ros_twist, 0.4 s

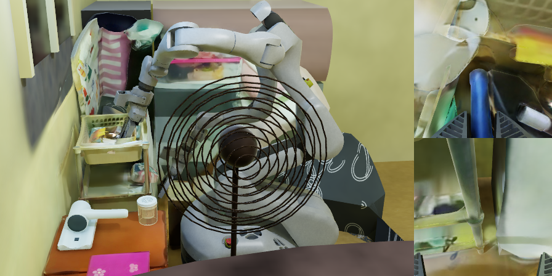R 437 -218 -297, 51 2 -86, 0 -100 -2, 119. L 572 36 44, 41 2 -91, 30 -95 11, 27. Base. Camera 305 1912 742, -4 -94 -34, -100 4 0

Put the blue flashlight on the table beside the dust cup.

right_twist: {linear: {x: 0.000, y: 0.000, z: 0.000}, angular: {x: 0.00, y: 0.00, z: 0.00}}
right_gripper: {position: 0.119}
left_twist: {linear: {x: -0.007, y: -0.004, z: 0.021}, angular: {x: -0.03, y: 0.00, z: -0.02}}
left_gripper: {position: 0.022}
cmd_vel: {linear: {x: 0.000, y: 0.000}, angular: {z: 0.000}}
